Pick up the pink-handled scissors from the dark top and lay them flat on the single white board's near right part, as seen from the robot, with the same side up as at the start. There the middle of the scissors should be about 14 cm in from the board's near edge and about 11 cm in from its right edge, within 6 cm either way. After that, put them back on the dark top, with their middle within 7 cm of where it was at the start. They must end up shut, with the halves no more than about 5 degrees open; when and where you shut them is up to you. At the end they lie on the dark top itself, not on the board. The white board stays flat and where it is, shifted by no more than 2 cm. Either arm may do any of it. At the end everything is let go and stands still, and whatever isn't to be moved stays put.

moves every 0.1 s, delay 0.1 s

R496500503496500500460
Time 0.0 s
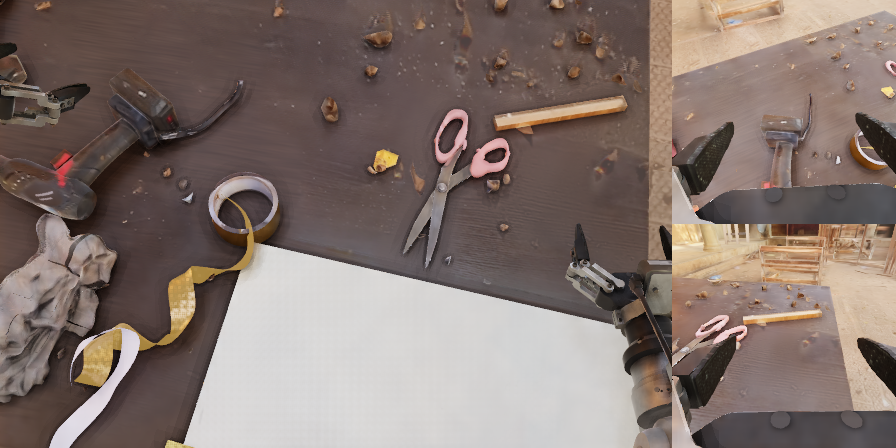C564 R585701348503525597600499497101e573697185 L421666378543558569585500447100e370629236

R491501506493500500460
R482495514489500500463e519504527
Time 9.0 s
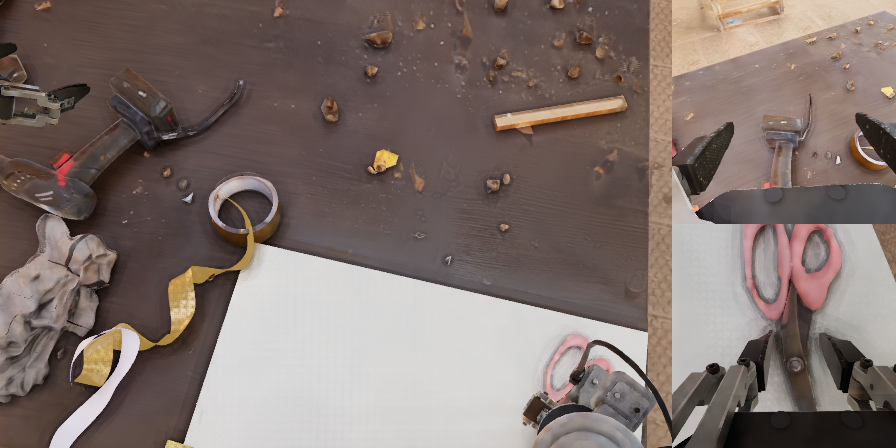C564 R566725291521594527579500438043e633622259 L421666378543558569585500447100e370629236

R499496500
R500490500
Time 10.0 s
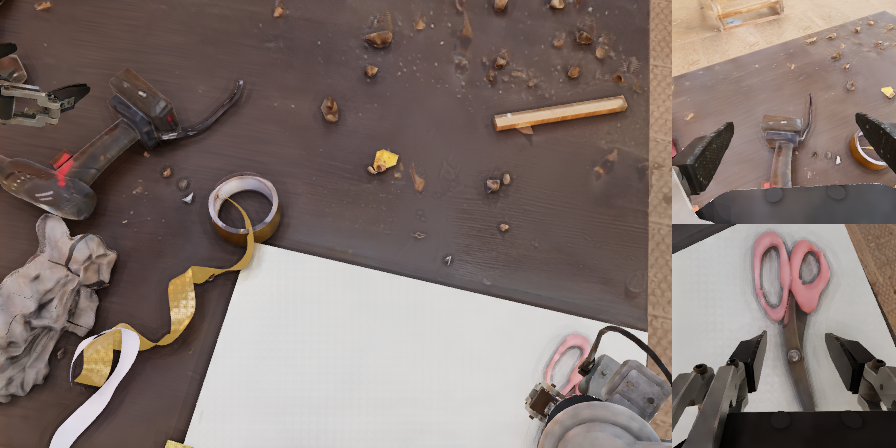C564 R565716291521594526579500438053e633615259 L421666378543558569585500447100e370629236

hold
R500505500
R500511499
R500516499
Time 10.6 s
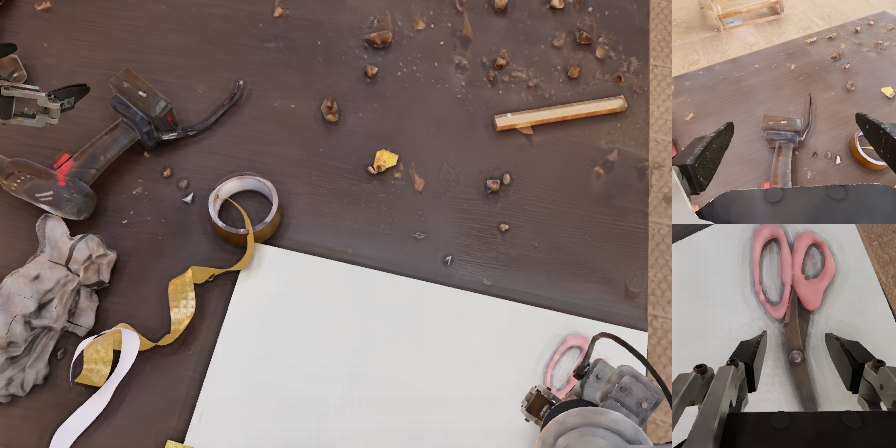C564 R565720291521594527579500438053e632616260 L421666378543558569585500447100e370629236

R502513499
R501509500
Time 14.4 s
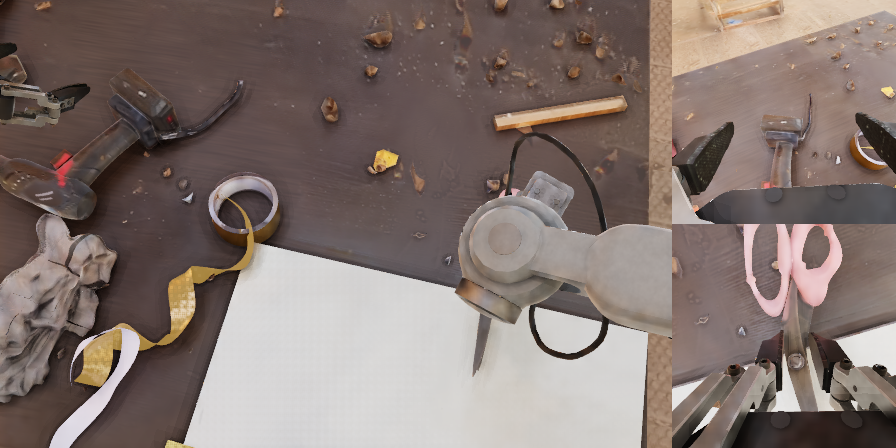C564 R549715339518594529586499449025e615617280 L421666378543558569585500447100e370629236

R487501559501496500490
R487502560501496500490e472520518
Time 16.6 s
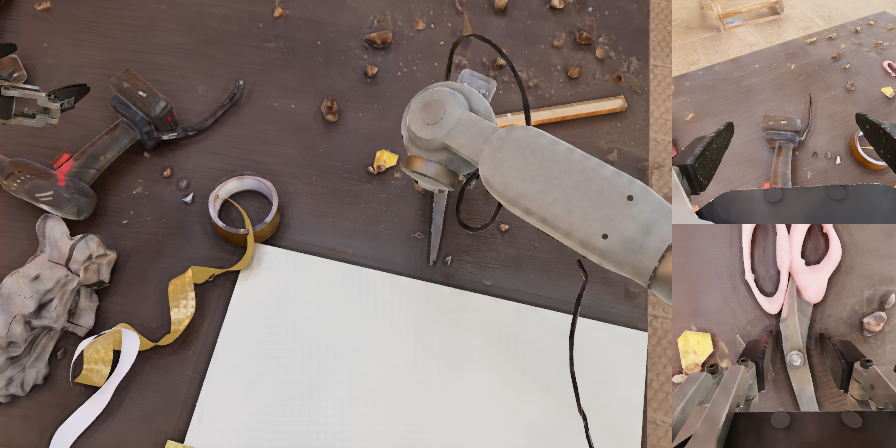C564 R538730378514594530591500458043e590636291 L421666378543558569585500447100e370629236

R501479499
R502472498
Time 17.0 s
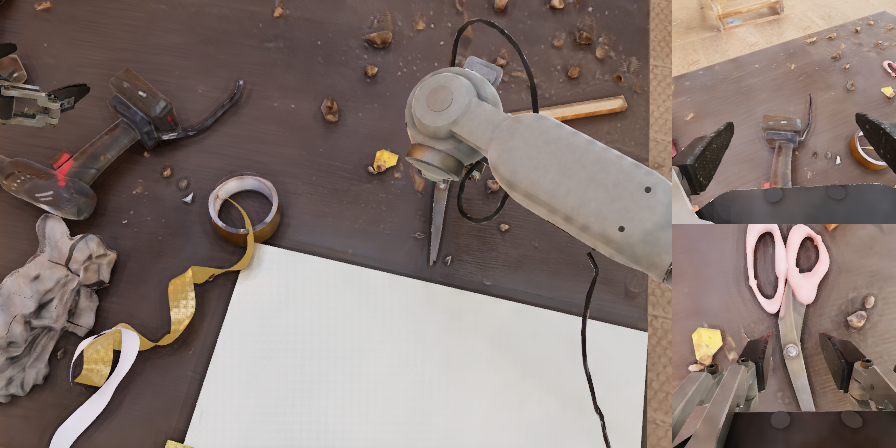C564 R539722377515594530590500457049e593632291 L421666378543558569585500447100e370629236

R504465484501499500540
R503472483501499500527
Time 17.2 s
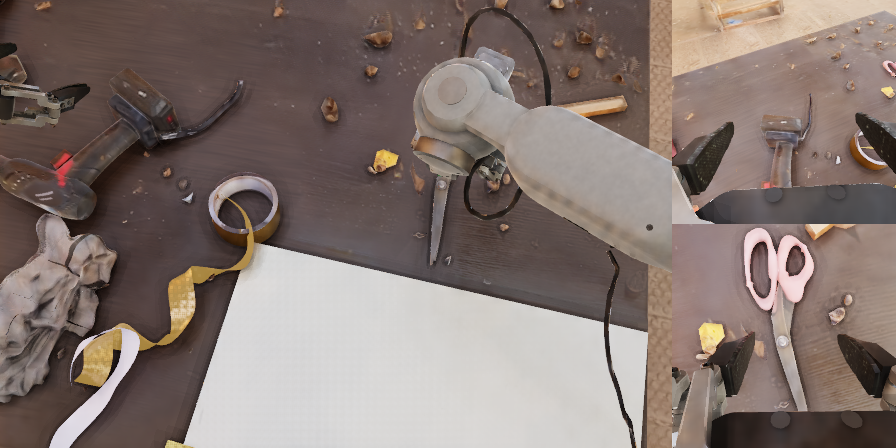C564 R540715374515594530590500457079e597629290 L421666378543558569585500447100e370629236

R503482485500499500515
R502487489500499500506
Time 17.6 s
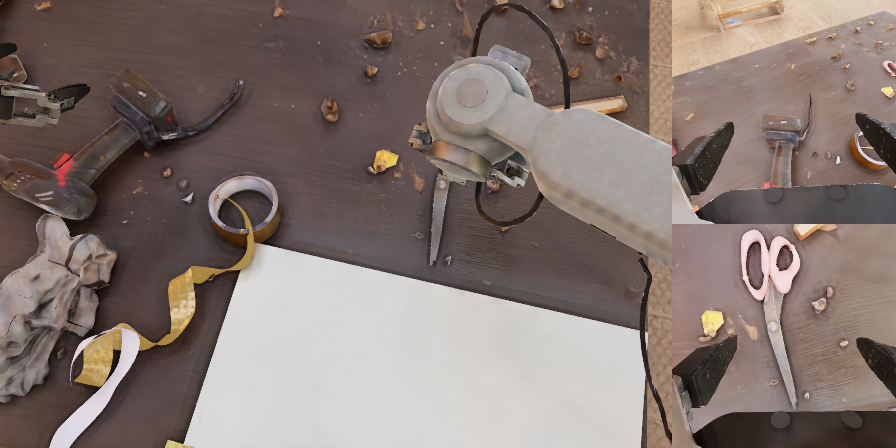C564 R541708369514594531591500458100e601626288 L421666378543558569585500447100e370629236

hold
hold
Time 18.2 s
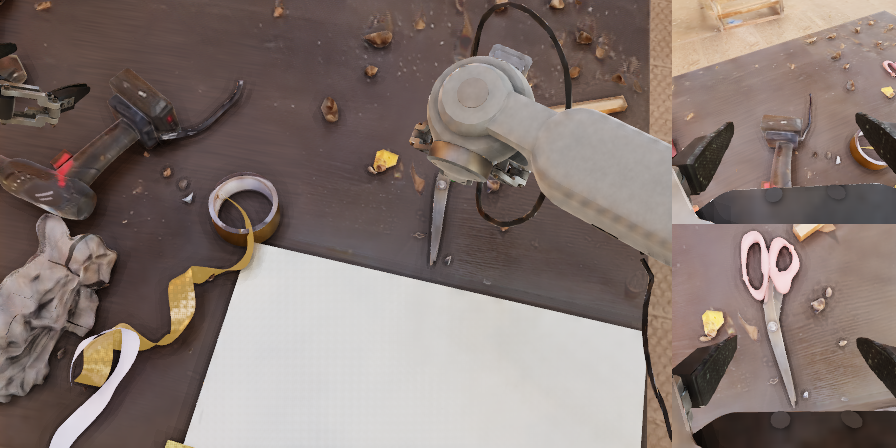C564 R541708369514594531591500458100e602625288 L421666378543558569585500447100e370629236

hold
hold
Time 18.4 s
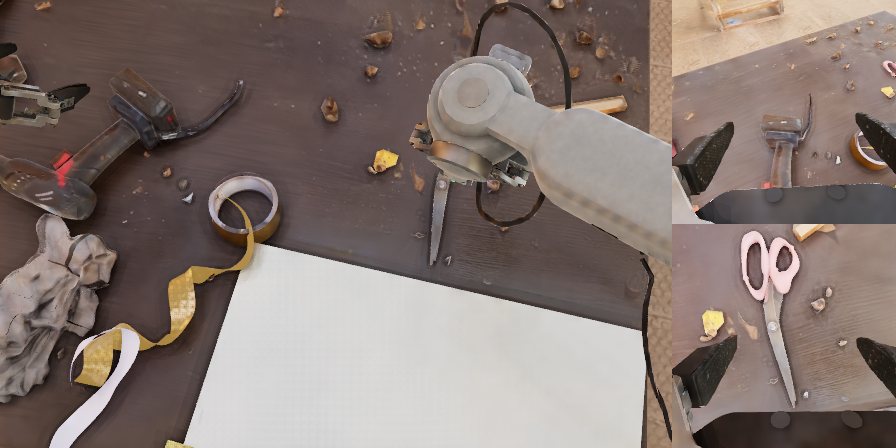C564 R541707369514594531591500458100e602625288 L421666378543558569585500447100e370629236

hold
hold
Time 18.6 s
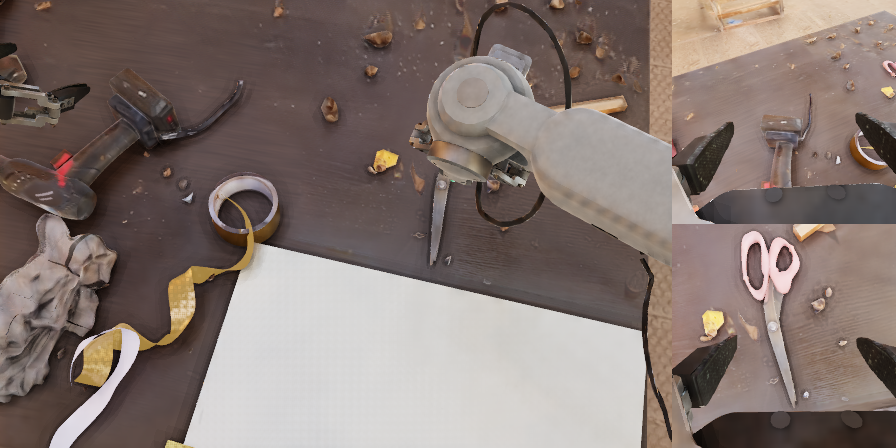C564 R541707369514594531591500458100e602625288 L421666378543558569585500447100e370629236

hold
hold
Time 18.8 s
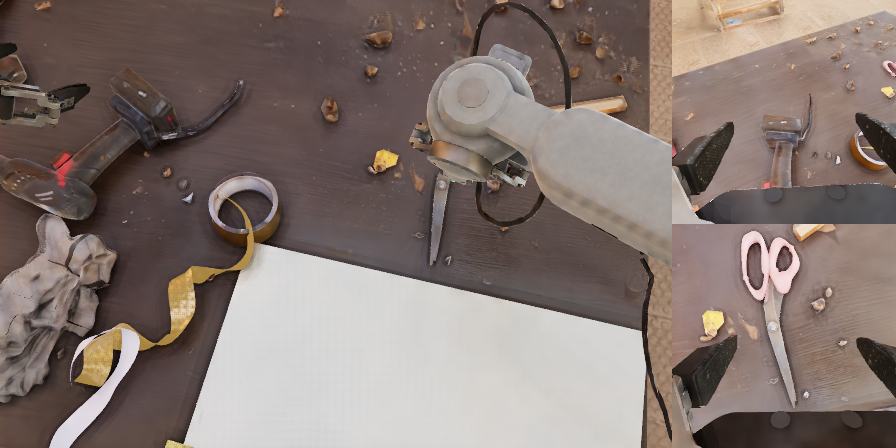C564 R541707369514594531591500458100e602625288 L421666378543558569585500447100e370629236

done
